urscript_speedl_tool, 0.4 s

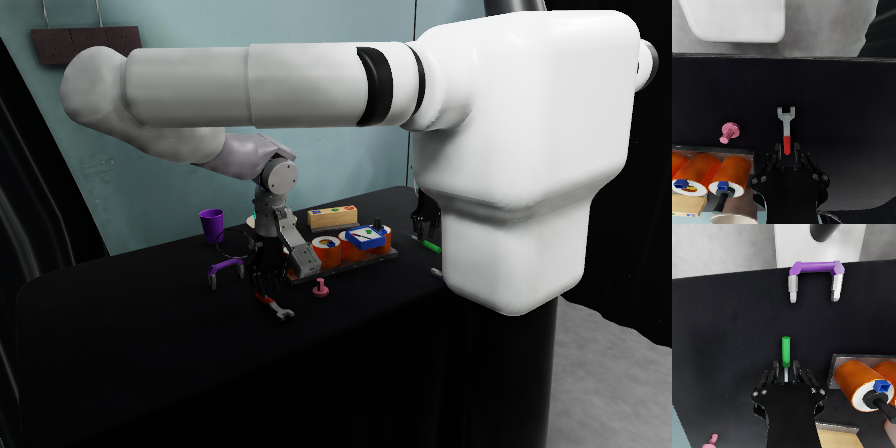R 231 493 1099, 3 100 -4, -84 0 -54, 29. L -142 478 811, -11 98 14, -80 0 -60, 28. Camera 525, 0 39 92, 100 1 0

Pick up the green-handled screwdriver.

speedl(in_tool([-0.004, 0.000, 0.031, 0.00, -0.03, 0.00]), a=5) # right
rq_move(149) # right
speedl(in_tool([0.000, 0.000, 0.000, 0.00, 0.00, 0.00]), a=5) # left
rq_move(152) # left
